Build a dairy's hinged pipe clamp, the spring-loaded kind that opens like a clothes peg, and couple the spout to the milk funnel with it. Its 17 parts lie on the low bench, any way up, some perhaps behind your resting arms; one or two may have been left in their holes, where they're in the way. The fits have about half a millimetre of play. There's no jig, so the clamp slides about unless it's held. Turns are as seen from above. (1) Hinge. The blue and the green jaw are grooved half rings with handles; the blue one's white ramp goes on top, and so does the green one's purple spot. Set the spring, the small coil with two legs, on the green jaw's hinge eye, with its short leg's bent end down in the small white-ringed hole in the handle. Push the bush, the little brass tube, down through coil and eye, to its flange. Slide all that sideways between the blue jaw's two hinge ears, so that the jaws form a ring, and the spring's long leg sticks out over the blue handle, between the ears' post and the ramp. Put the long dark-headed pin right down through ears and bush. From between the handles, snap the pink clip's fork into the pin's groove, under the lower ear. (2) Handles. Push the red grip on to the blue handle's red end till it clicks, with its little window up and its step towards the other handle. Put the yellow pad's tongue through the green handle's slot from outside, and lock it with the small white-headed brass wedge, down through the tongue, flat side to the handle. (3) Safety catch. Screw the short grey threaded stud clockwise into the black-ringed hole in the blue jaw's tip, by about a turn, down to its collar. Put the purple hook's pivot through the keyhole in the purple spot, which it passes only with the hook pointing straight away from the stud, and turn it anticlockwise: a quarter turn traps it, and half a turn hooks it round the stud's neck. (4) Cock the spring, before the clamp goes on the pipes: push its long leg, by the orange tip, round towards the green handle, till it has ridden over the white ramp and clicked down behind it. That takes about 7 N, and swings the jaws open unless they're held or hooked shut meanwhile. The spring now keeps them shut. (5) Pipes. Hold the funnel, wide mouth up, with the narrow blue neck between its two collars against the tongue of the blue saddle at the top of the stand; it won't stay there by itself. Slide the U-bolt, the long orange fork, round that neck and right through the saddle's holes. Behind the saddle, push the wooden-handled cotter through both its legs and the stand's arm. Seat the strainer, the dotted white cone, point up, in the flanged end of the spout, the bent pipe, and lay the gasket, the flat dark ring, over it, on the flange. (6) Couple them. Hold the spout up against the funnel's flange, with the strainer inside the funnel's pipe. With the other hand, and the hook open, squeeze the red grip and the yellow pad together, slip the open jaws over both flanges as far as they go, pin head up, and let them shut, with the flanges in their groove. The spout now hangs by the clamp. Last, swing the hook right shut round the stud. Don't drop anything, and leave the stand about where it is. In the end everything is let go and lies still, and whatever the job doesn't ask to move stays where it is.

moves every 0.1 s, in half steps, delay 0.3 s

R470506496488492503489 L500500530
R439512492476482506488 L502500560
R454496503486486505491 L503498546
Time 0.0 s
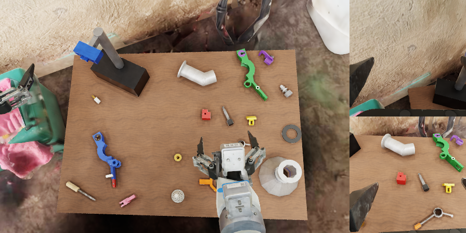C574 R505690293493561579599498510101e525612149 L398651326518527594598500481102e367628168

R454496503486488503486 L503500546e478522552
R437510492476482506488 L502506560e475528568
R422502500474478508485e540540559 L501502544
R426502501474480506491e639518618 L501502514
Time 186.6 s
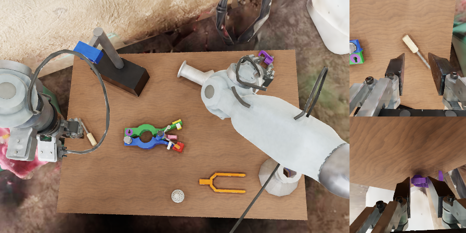C574 R537719348542572555427491567017e559616248 L415700294500600500400500507030e339576284

R500498502500500500491
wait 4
R487480485498502506490 L502502502501492488492
R474462468497506514490 L504504504502482476492
R457466457495508520490 L502504498500480476488
R446482450496508522490 L506504496498484478492
R446490450496508522490 L506502500501486480495
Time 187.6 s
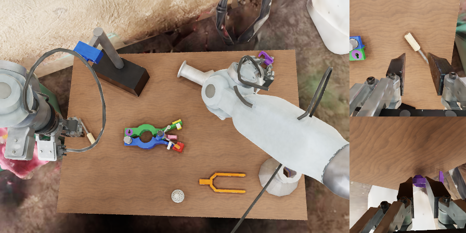C574 R534715343539576552430488570017e561615246 L415701295510599502400510499022e335576280

R446490452494510523490 L502504500501484480492
R443490456492510523490 L504504500498484478493
R445490460494508523490e500512474 L504504500499486480495
R443492462493510521490e496518474 L500502502491468491500
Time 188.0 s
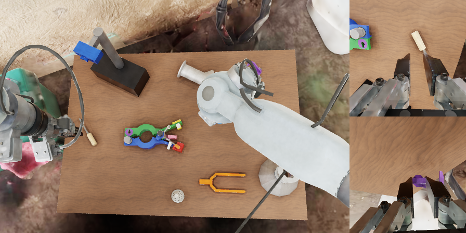C574 R525713335531583547436481575017e564614242 L416701295523597503403523489014e328577273

R439494460490512523490 L500502498484450495500
R434492469492510523490 L502500502484448497500e493522480
R438490470493512521490 L500502500482448497500
R431494467491512521490 L504500500482446495500
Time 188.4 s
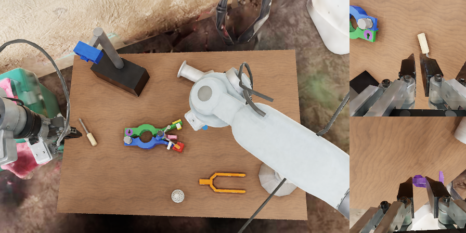C574 R512711326519590539447476581017e563616239 L416702295531595504413530461008e323579266

R434494469491510521490 L500500502484448497500
R436494471489510521490e479530483 L500500502484448497500
R434494471489512521490e473534482 L502498502484446497500
R432494473489512521490 L502500502484448497500
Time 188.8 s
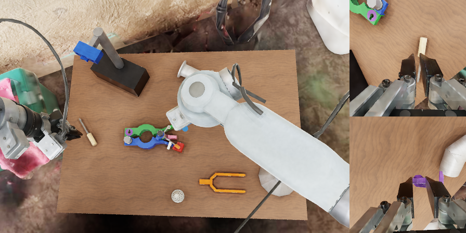C574 R499710320508594532457475587017e560620237 L416702295531595504436523427008e322582263

R434494475487512519490 L504498500484448497500
R432494477487514519490 L504498502482446497500e494528474
R432496479487512517490 L504498502484448497500e494528474
R434498477487512517490 L506502504491464489495
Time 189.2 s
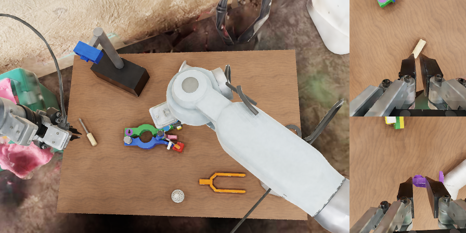C574 R487709315498597524467477591017e556624236 L416702295531595504466514407008e321585260

R432498479487514517490e461532493 L504504504497482480495
R436498479485512517490e461532491 L498506502497486480500
R434498477485512517490 L496506506497486482500
R436498479485514517490 L500504506497486480500
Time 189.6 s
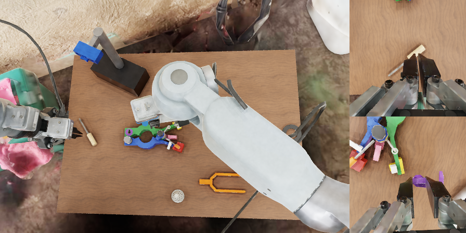C574 R473708310488598516478482596017e550629237 L417702294537593504492507401000e320588255

R434498477485512517490 L498506506497486480500
R438500480487512517490 L498506504495486482500
R445500482489512515490 L498506504495488484500
R455500483489510513490 L498504506497490486500
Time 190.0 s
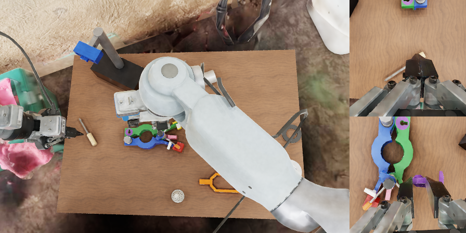C574 R457707305474596506489491599017e542635236 L418703295551586506504504400000e317588249

R463500487491508509490 L496506506499492490500
R475500492494506506490 L498504504499494492500
R479504489494504506490
R483508493494504504490
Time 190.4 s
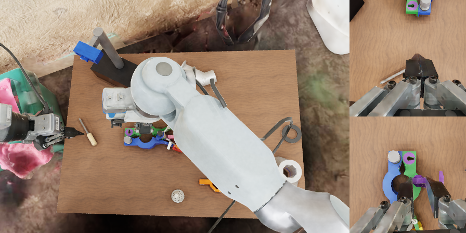C574 R448706303467594502496496600017e537638235 L418703295559581507511501401000e316588247

R483510493496504504490
R486508495
R487508493496502502490
R485508493496504504490
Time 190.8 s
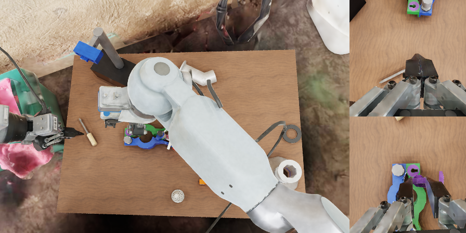C574 R445707302464593500498499600017e535639234 L418703295559580508511501401000e316588247

R487508493496504504490e483510487
R494506494
R498502498
hold
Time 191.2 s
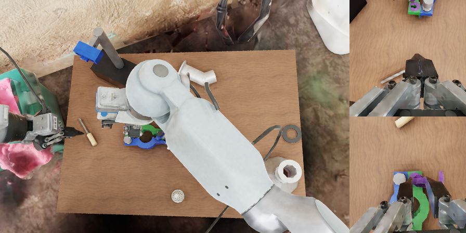C574 R442708301461592499500501600017e533640233 L418703296560580508512501401000e316588247

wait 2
R502504498
R502504498498500502490
R500506500
R500506500
R500504498
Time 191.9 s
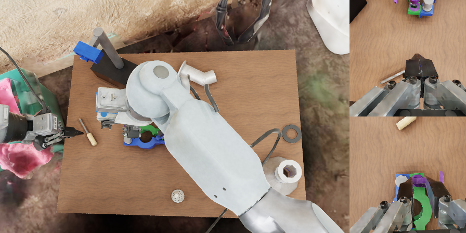C574 R442708300461592499500502600018e532641232 L418703296560580508512501401000e316588247

R500504498
R500504500
R500504500
R498506500
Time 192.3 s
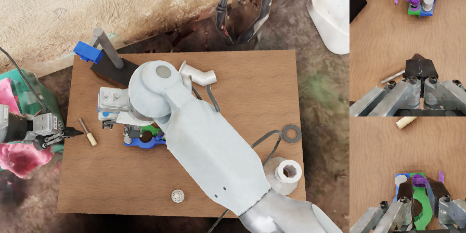C574 R442709300460592498500502600018e531641232 L418703296560580508512501401000e316588247

R498508500
R500508498
R500508498
R500508498
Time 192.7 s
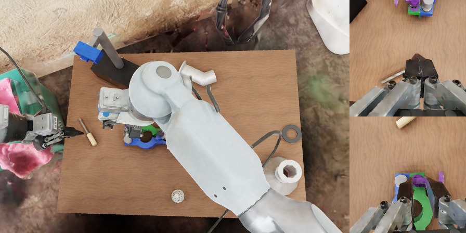C574 R442710301460592498500502600018e531641231 L418703296560580508512501401000e316588247

R500510498
R500510498
R500508498
R500508498
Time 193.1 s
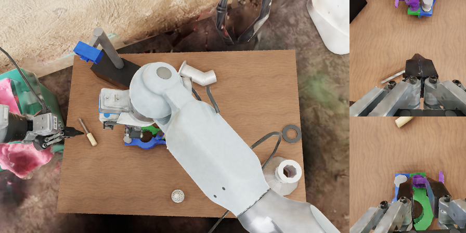C574 R442712301460592498500502600018e531641231 L418703296560580508512501401000e316588247

R500508498
R500506498
R500504498
R500504498
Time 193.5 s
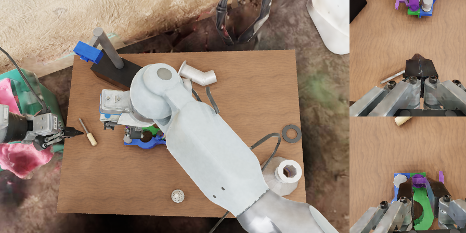C574 R442713301460592498500502600018e531641231 L418703296560580508512501401000e316588247

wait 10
R502502498500500500514
R502502498500500500505
hold
hold
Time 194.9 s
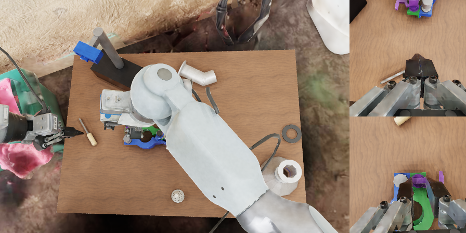C574 R442713301460592499500502600019e530641231 L418703296560580508512501401000e316588247

hold
hold
hold
R508474497
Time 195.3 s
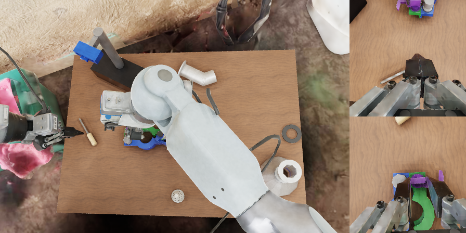C574 R443713300460592498500502600022e532641230 L418703296560580508512501401000e316588247

R516448495
R528460476502500496512 L529500506499500510500
R537482457502500494512 L555500512499500520500
R542496439499500492509 L585488514501504518500
R523498458 L553490508501504510500
R523498460500500496510 L549494511501504510500
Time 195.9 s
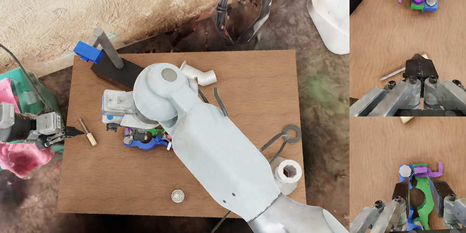C574 R450707294463593499501502600033e537639227 L423705297551586507512501401000e319591251

R536498449502502494510 L555502514499502518500
R546500439501502492507 L579496516499502518500
R523496460e513494459 L547496513501502512500
R528496466500500496500 L543506513501502512500
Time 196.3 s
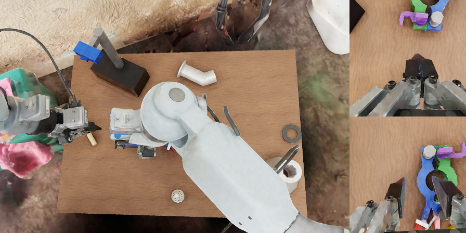C574 R455707286467594499501502600042e542637221 L433705299543590506511502401000e326596260

R541496459500502494500 L547520515499500520500e603414651
R554498448499502492500 L556524520504508526500e642408658
R531498464 L520518521505506520500
R536498473502500496522 L497508514503504508500
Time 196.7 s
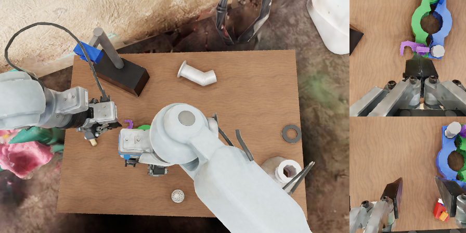C574 R463707278471596499502501600043e548634212 L446705300534594505512501401000e340595276

R552496470502502494522 L488506503e517470519
R563498459499502492516e524470444 L496502500e522464523
R538498475e503488456 L494500504
R541498483500502494500 L494502502
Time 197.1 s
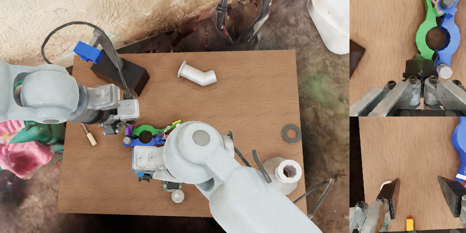C574 R472707270475597500502501600062e553629204 L449708302528596505509502400000e354585291

R559496488501502492500 Le521472519
R573498483501502492500 Le530464522
R543498489e510480469 L494500502
R542498499502500494500e502488478 L494500500
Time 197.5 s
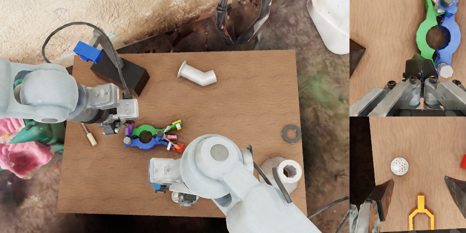C574 R483706266480598500503501600065e557625197 L449708302528596505509502400000e356581294

R547498507 Le525472516
R555498508502502494500 Le534464522
R547500507500502494500 L494500502
R534500504 L494502500
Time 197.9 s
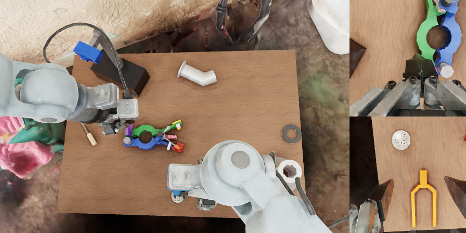C574 R494706265484599501503500600065e561619192 L449708303528596505509503400000e360576297

R520502503 Le525476512
R516506503500502496500e493504490 Le531470516
R514510503e491506491 L492500503
R512510501 L492502501
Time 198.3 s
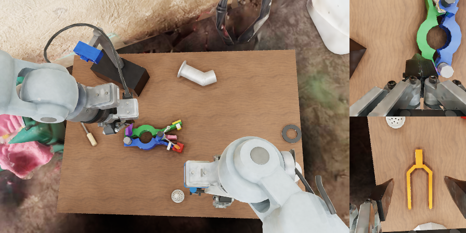C574 R500706266485599501504500600065e562617191 L450708302528596505509502400000e364572299

R514510501
R514508501 Le521482509
R516508503500500498500 Le525480510
R514508503 L496500502
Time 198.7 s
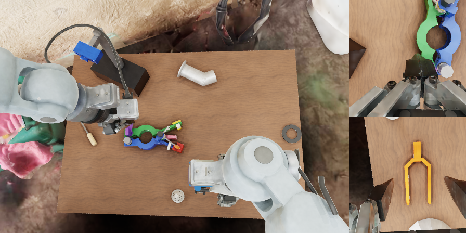C574 R502707267487599501504500600065e562617191 L449708303527596505509503400000e367569301

R508506501 L496500500
R504502502
hold
hold
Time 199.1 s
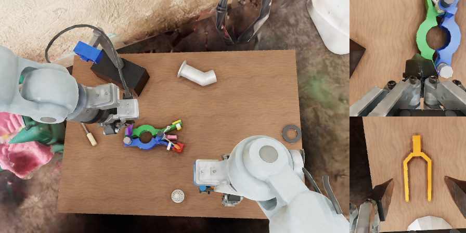C574 R504709267487599501504500600065e562617190 L449708303527596505509503400000e370567302

R500528500500502498500 L498516496
R498554500 L498530494
R494560496 L498538494
R496554498 L498538496
R498532500e477518490 L490526503
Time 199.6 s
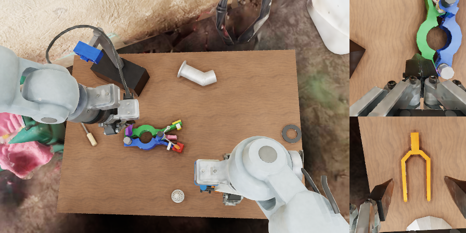C574 R504714267488599501505499600065e561618190 L449710303527596505508503400000e370568302

R500516498e481512487 L483514509
R500504500 L479506512
L477504512
R500500500500502500468 L474502508
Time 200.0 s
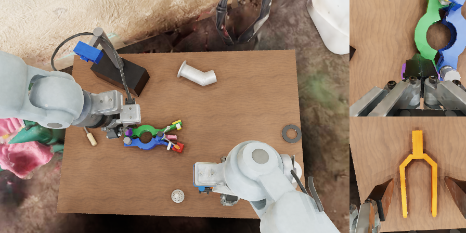C574 R504720267488599501505500600065e557622190 L448715303527596505508503400000e371572302

R500502500500502500468 L474500504
R500502500500500500477 L474500498
R500500500500500500489 L477500492
R500500500500500500489e487506489 L479500487
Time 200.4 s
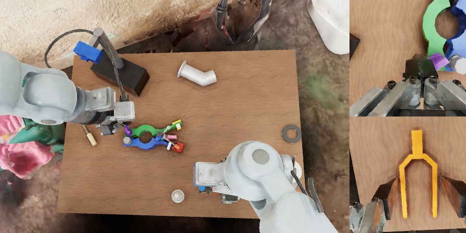C574 R504721267488599501505500600046e556623189 L443716305527596506509504400000e368571301

R500502500500500500489e487508489 L483500485
L487500487
L489500487
L489500487
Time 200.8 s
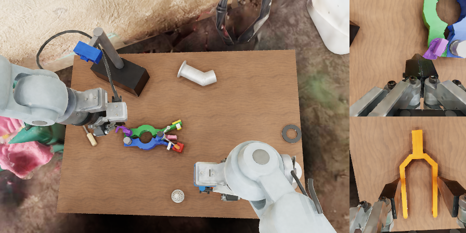C574 R504721267488599501505500600046e555623188 L439716303527596505509503400000e366570300

L489500485
L493500490
L498500494
hold
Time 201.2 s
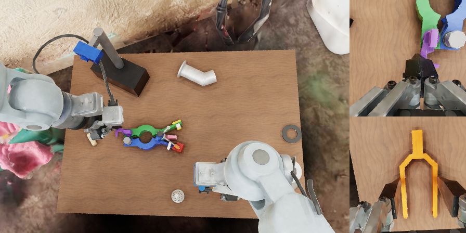C574 R504721267488599501505500600046e555623188 L438716301527596505509503400000e365570300

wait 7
R488472507501500508490 L496478506
R479444516501498514490 L495454512
R462428535502496526490 L516436497501502490521
R449430546503496536490 L540430475500504478521
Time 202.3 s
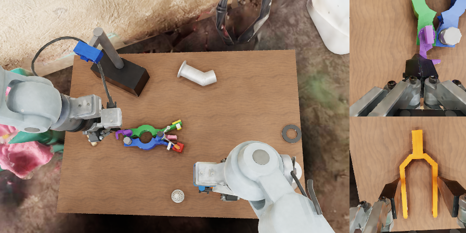C574 R502718267484599500505501600046e555623188 L437713301527596505508503400000e362567299

R452430554503498536490e520492533 L557428452498504468516
R452432552503498536490e527490540 L564428447497506464500e442498472
R456434551505496536490 L564430443497506464522e446506470
R451436548503496536490 L566432443495506464522
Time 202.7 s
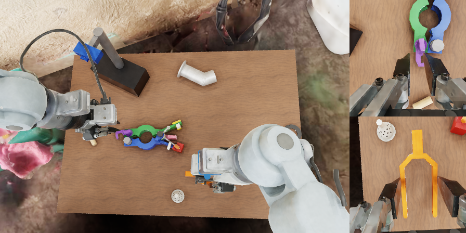C574 R492705273463593499503502600046e556623191 L443701298540592505507503400020e356563296

R474462532501498520490e518490531 L557442450496504470515
R495488516e534474524 L541456463498504478500
R504500498 L532466472501502484500
L524474478499502486500e483514487
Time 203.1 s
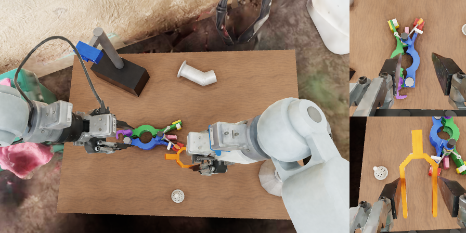C574 R483693282442582500500500600046e559623196 L455688287561579502503500400041e347563292

L521480482499502490500e485514489
Re523480512 L517488489499500492500
Re525476514 L519492489499500492500
L515496491
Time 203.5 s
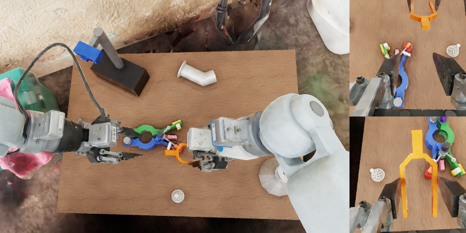C574 R484694282443582500500500600046e563619199 L461682283569572501502500400042e344565290

L516496495500502496500
L518494493500502494500
Re513486509 L516494493
Re515484509 L514496495500500496500
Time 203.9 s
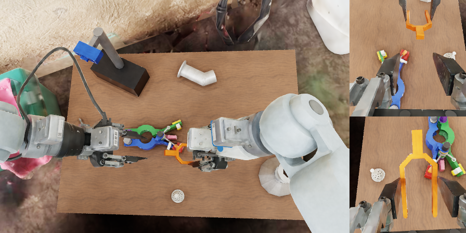C574 R484694282443582499500500600046e565617200 L463681281571570501501499400042e344567289

L510496497
L504500498
hold
hold
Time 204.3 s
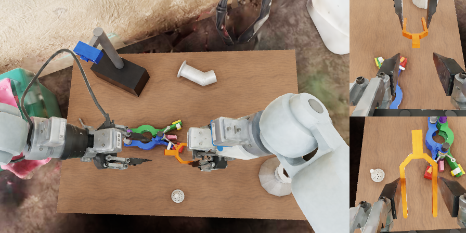C574 R484694282443582499500500600046e566616201 L466680280573568500501499400042e344568290

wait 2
L516512501500500500484
L526522502500500500484
L526524500500500498488
L516518501
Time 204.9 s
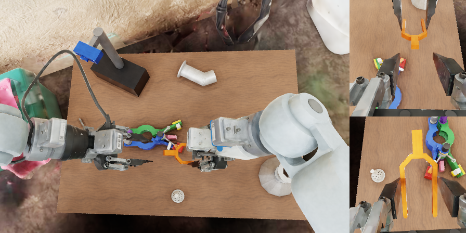C574 R483694282443582499500500600046e567616201 L467681280573568500501499400037e346569290

L512516501
L514514503
L512512503
L510510501
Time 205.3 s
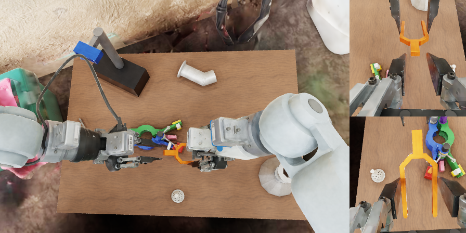C574 R483694282443582499500500600046e567616201 L471685280574567500501499400026e350573292

L510510501
L510510501
L506508502
L504506502
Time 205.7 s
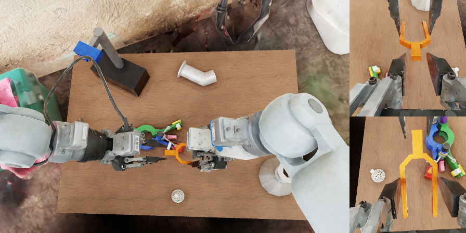C574 R483694282443582499500500600046e567616201 L474687280574567500501499400026e352575293

hold
hold
L500500502498500500475
L500500502498500500475
